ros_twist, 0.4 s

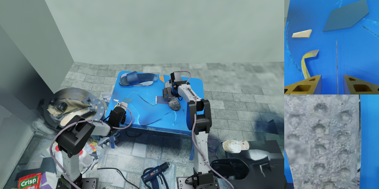R 558 -243 18, 42 0 -91, 5 -100 2, 94. L 429 118 17, 82 -3 -57, -25 -92 -30, 21. Camera -109 -41 974, 57 1 -82, -1 -100 -2

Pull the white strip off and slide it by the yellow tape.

right_twist: {linear: {x: -0.045, y: 0.001, z: 0.140}, angular: {x: 0.01, y: -0.07, z: 0.00}}
right_gripper: {position: 0.094}
left_twist: {linear: {x: -0.056, y: 0.093, z: 0.137}, angular: {x: -0.29, y: 0.33, z: -0.16}}
left_gripper: {position: 0.070}
